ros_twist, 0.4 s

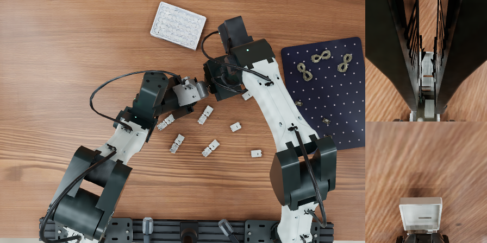R 389 -43 25, -18 39 -90, -93 -38 2, 10. L 379 -17 15, 32 -76 -56, -92 -39 0, 15. Camera 294 17 894, 0 1 -100, 2 -100 -1

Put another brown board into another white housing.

right_twist: {linear: {x: -0.002, y: 0.002, z: -0.004}, angular: {x: 0.00, y: 0.00, z: 0.00}}
right_gripper: {position: 0.007}
left_twist: {linear: {x: -0.002, y: 0.002, z: -0.005}, angular: {x: 0.02, y: 0.02, z: 0.00}}
left_gripper: {position: 0.007}
